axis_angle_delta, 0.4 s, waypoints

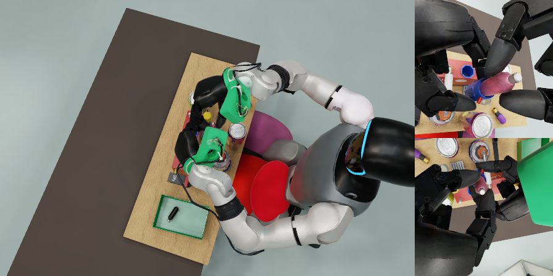R 333 7 322, -27 44 -86, 84 54 1, 15, tips 5 76 130, 3 101 124, -42 41 60. L 333 9 263, -42 -67 -61, -84 54 0, 24, tips 5 -70 129, 1 -102 125, -42 -41 59. Camera 259 236 1110, 9 -24 -97, -93 -36 0

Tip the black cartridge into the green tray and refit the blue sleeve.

right position: 0.0 0.0 -1.4; rotation: -0.39 -0.89 0.24 0.6; gripper: 0.0; thumb: 0.0 0.0 0.0; index: 0.0 0.0 0.0
left position: 0.0 0.0 0.0; gripper: 0.0; thumb: 0.0 0.1 0.0; index: 0.0 -0.1 0.0
